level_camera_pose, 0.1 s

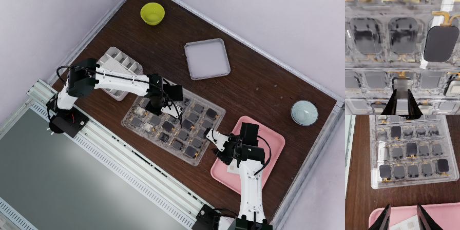R 171 1055 184, -41 86 29, 57 -1 82, 41. L -56 1141 364, 2 100 0, -51 1 -86, 16. Camera 1175, 0 96 28, 100 0 0
R543764296459586529557499582041 L486785341502600500449501414016

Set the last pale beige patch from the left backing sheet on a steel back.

R543764296459586529557499582040 L486785341503600500450502413011
